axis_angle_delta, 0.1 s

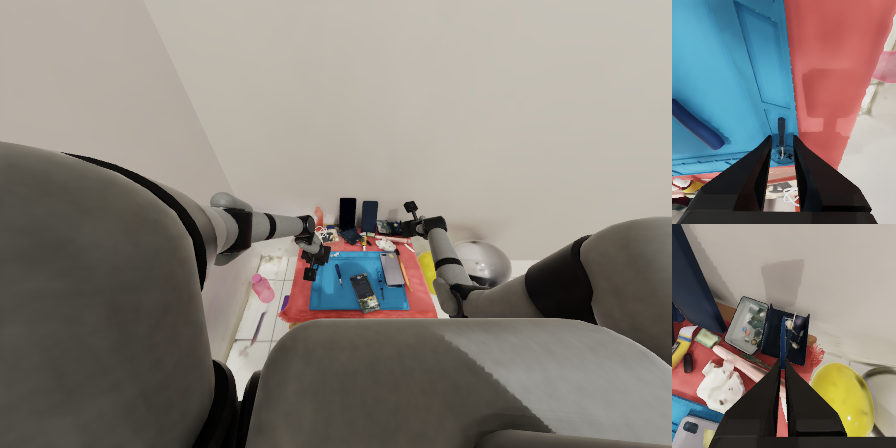R 648 -245 57, 64 18 -75, 27 -96 -1, 5. L 497 133 17, 14 -1 -99, 17 99 1, 26. Base. Camera 64 61 674, 71 0 -71, 0 -100 0

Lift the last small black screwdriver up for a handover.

right gripper: 0.0
left position: 0.2 0.0 0.0; rotation: -0.66 -0.73 0.20 0.2; gripper: 2.6
base: 0.0 0.0 0.0
